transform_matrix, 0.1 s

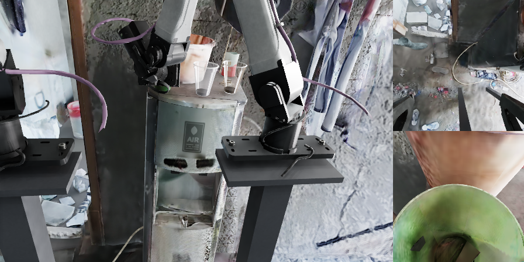R 387 -39 45, 89 -26 -37, -26 -96 5, 61. L 277 271 300, 47 -2 -88, 0 -100 2, 90. Camera -412 0 279, 87 -16 -46, -15 -99 7
right matrix: 0.368 -0.260 0.893 0.387 -0.046 -0.964 -0.261 -0.039 0.929 0.055 -0.367 0.045; gripper: 0.061
left matrix: 0.881 0.000 0.473 0.277 0.009 -1.000 -0.017 0.271 0.473 0.019 -0.881 0.300; gripper: 0.090

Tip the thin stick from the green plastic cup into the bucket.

right matrix: 0.344 -0.254 0.904 0.391 -0.081 -0.967 -0.241 -0.033 0.935 0.010 -0.353 0.092; gripper: 0.056
